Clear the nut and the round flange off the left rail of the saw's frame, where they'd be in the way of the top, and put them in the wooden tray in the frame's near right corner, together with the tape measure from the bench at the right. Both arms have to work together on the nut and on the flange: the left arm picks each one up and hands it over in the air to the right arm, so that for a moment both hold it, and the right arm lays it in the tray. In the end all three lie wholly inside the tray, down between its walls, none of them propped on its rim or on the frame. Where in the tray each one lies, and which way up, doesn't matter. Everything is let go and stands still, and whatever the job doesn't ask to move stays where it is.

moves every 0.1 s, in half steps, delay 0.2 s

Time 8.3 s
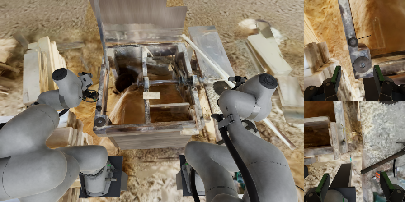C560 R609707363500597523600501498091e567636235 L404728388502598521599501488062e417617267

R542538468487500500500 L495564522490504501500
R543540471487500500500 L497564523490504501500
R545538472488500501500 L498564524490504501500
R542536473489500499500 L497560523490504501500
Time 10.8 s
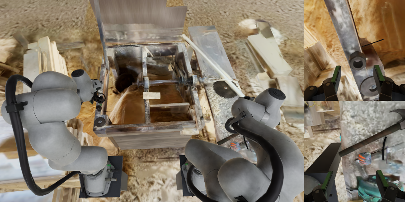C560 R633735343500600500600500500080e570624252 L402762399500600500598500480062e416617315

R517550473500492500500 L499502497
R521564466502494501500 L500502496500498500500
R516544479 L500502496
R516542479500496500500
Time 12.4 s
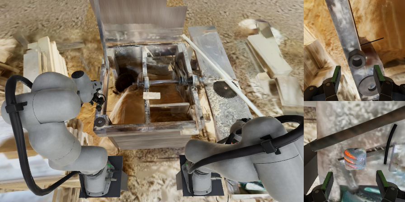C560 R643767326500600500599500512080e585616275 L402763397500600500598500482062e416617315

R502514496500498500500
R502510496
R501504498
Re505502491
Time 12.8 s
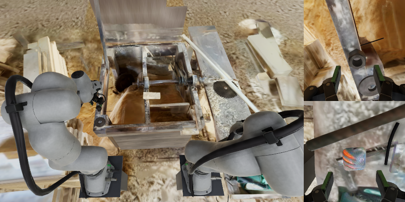C560 R644770325500600500599500513080e587616279 L402763397500600500598500482062e416617315

hold
hold
hold
hold
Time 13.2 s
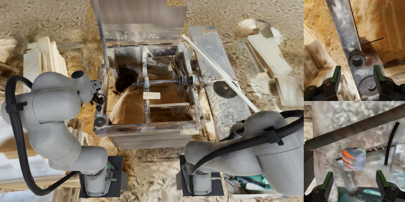C560 R644770325500600500599500513080e588616279 L402763397500600500598500483062e416617315

hold
R499530502500496500500 L501520498
R496556503500492500500 L501540498
R505548503499494497500 L501536503
R509530505e483512666 L502520505
R509534496e492522641 L502512505
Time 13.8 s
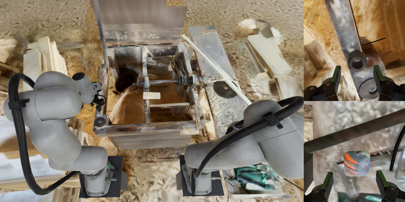C560 R642776325499600500599501516080e591616291 L402768396500600500598500483062e416618318

R505548491e509534639 L502526501
R494554494e520536627 L501528503
R485556499e527536606 L500520504
R485542499499498502460e524528565 L500504504500502500460
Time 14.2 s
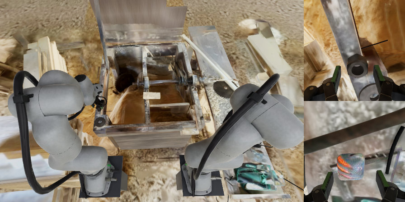C560 R645778325500600501599500516080e589617307 L402771396500600500598500483062e416620322

R494522499499498502460e516514529 L501502503500502500460
R502502501500500500460 L502502501500500500460
R501496498501500498460 L502502501500500500460
R500500496498500499460 L502502501500500500462
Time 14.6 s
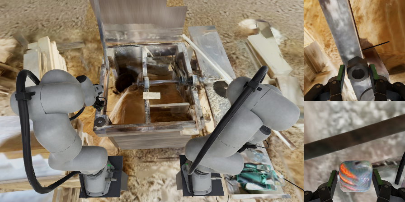C560 R643785326499600500599501517063e593622321 L402773397500600500598500482043e416620324

R502500496498500499460 L502502501500500500463
R504500497498500499460 L502502501500500500463
hold
hold
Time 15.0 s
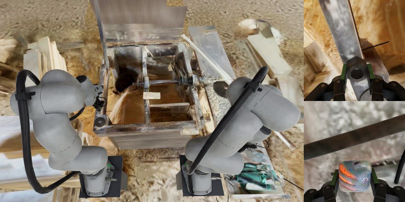C560 R643784326499600500599501517058e593621320 L402773397500600500598500482038e416620324

hold
hold
R500460500 L500472500
R504448505502500501490 L500442500
R486428504e482456281 L498446499
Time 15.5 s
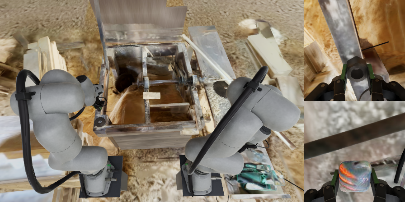C560 R644784325500600499599500517058e593621318 L402773397500600500598500482038e416620323

R480414498e469472229 L497446496
R491390488e439492210 L497446496
R491400486e436500249 L498450499
R503416474494502490490e438506300 L498474495
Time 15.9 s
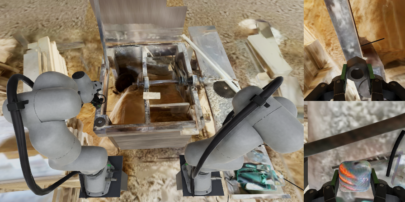C560 R645777327498600501598502517058e590616304 L402765397500600500598500482038e416617316

R513440464491502486490e447510367 L497506496
R513466473492502489490e466508429
R502490492 L497492501
R497506505 L498492499
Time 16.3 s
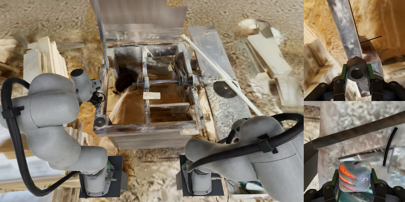C560 R643765325499600501599501517058e583616275 L402759397500600500598500482038e416616311

R503502504 L499496497
hold
hold
hold
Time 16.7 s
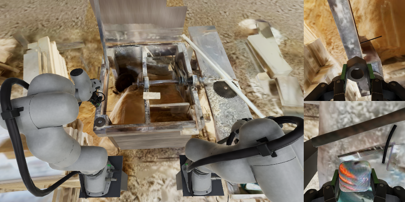C560 R643765325499600500599501517058e582616273 L402759397500600500598500482038e416616310

hold
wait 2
R480496524 L522492498503502490490
R462492545500502500490 L541484495504504480490
R450490559 L557480492505504473490
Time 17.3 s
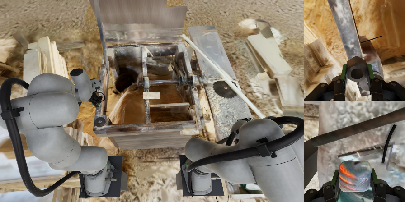C560 R643764326499600500599501517058e582616273 L403758397501600500598499482038e416616310

R470494534 L534488496502502483490
R473494533500504500490 L535490498502502483490
R464492542 L545486497502504479490
R450492559 L556480496505504473490
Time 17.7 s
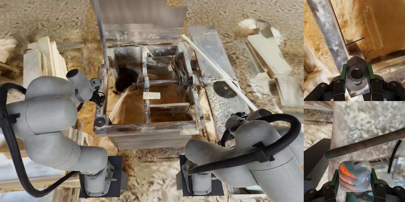C560 R635763335499600500599501516058e581616273 L411755396515599503597486480038e416615305

R469496536 L533486497504502484490
R473496533498504499490 L532490495504502484490
R464494542 L545486497505504478490
R448492558e512498511 L557478495506504472490
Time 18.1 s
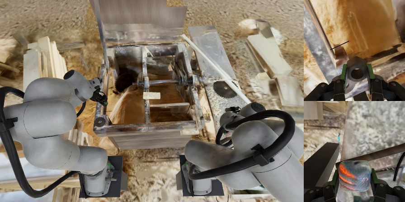C560 R628762343499600500599500515058e581616273 L419752395527596505594475477038e416614303

R470496534e512500504 L531486497504502484490
R473496529500504500490 L531488497504502484490
R460496535 L545486497504502480490
R440494552 L556480496505504473490
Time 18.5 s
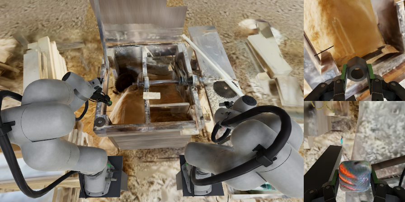C560 R620760352500600500599500513058e582616275 L427749394542591507589461474038e416614300

R465498531 L532488499504502484490
R471498528500504500490 L532488499504502484490
R459498534 L543484496505504478490
R438498548 L557478495505504473490
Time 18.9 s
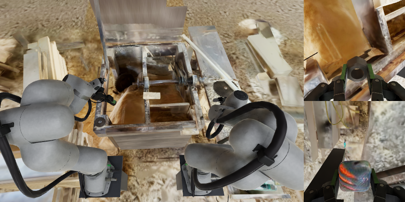C560 R611759359500600500599500512058e583615278 L436746393554584509582450471038e416614299

R464502528 L530488498504500484490
R469500524 L532488499504502484490
R454498530500504500490 L542482498505502478490
R432498541 L554478497505504473490
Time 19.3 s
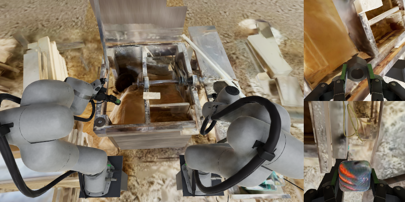C560 R602759366500600500599500511058e582615282 L444743392566575510573440468038e415614299

R459502526 L530492500503502486490
R465504522 L531492501503502486490
R452502526 L543484500504502480490
R430502537500502500490 L556480498505502473490
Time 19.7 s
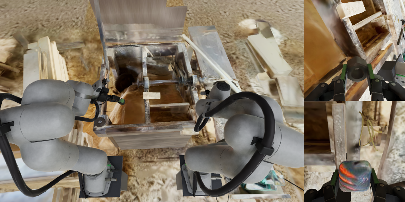C560 R592758372500600500600500510058e581614287 L452740391575565510564431465038e415614300

R459504526 L530492500504502484490
R464502524 L530490500504502484490
R452500526 L541482500505502478490
R429502534500502500490 L554480497505502473490
